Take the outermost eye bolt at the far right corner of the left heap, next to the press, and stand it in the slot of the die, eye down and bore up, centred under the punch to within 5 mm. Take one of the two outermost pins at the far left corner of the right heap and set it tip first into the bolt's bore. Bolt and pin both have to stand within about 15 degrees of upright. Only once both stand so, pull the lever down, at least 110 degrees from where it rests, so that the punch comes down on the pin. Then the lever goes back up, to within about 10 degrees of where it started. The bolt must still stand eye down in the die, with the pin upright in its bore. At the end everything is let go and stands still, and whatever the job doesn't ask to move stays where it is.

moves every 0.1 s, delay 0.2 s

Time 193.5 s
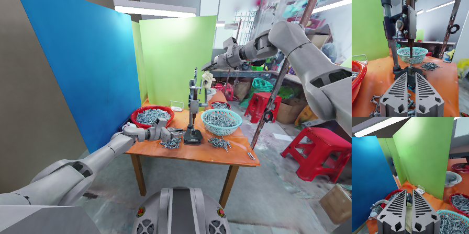C530 R541539457446541574584527547018e589534323 L516629422582529550553497415025e423572301 E500530

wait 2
R500501495
R501502489
R504507484
R504509482
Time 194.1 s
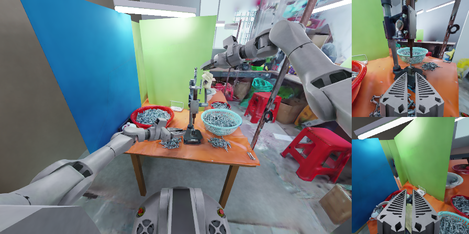C530 R540536456445539574583527548018e590535322 L516629422582529550553497415025e423572301 E500530

R504509480
R504510478e517512490
R505514473e521516486
R508518471
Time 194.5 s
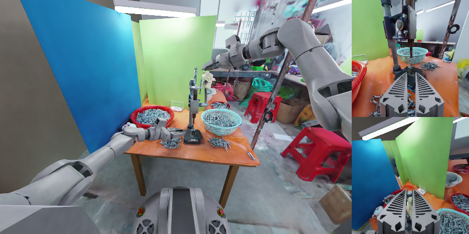C530 R541536448445538574583528548018e594541319 L516629422582529550553497415025e423572301 E500530

R508525468498501498500
R507532466498501497500
R508538466500503495500e528532467
R509543466502505494500e532535458
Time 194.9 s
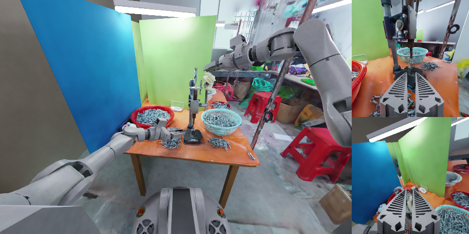C530 R541535437444536575583528549018e601548313 L516629422582529550553497415025e423572301 E500530

R511543476501505494500
R511549477500505494500
R512554475501507494500
R500500500500500500500 B500500500
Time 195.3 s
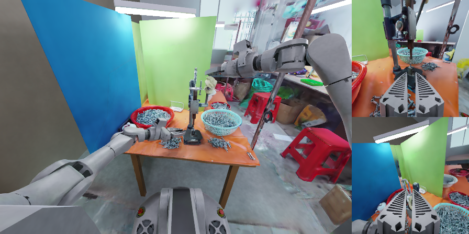C530 R542538426448530580585523548017e610558302 L515628422582529550553497415025e423572302 E500530

R500500500500500500500
R503495503
R502504499
R501504501
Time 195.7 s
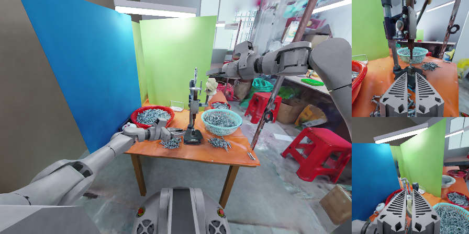C530 R543538424449529581586521546018e611561299 L516629422582529550553497415025e423572301 E500530

R501503501
R501503501
R501503500
R501503500
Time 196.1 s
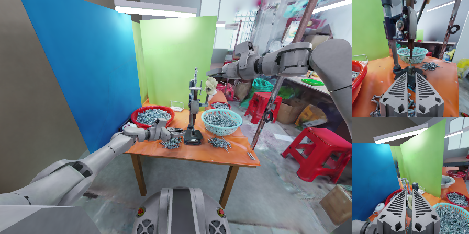C530 R543538424450529582586521546018e611561299 L516629422582529550553497415025e423572301 E500530

R500501508498500500500
R500500515
R499497521497499499500
R498496525496498499500
R498496528495498499500
